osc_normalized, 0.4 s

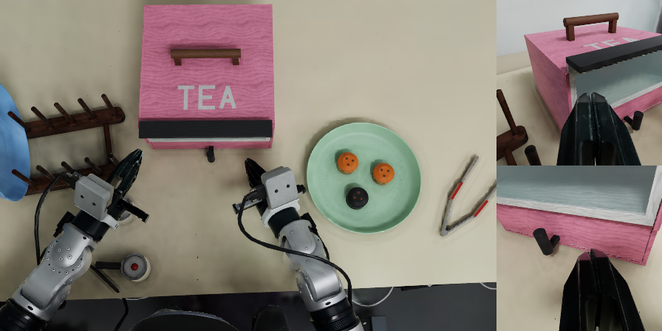R 342 -47 48, 84 46 -28, 44 -89 -14, 0. L 326 124 128, 87 -49 -7, -49 -87 -2, 0. Camera 93 -53 930, 27 1 -96, 4 -100 0

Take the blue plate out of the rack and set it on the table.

[-0.002, 0.001, -0.004, 0.004, 0.001, 0.008, 1.00, -0.003, 0.056, 0.048, -0.121, -0.059, 0.076, 0.65]
